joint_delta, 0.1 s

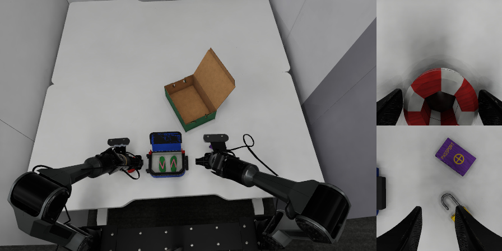R joints 47 86 -43 -28 41 68, 244 -141 112, 37 -1 -93, -2 -100 0, 31. L joints -27 99 -37 26 19 -50, 272 196 22, 27 -1 -96, -2 -100 0, 77. Camera -21 -36 939, 44 -2 -90, -5 -100 -1

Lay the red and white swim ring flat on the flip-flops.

R497503503495494503499 L497503499506503491493
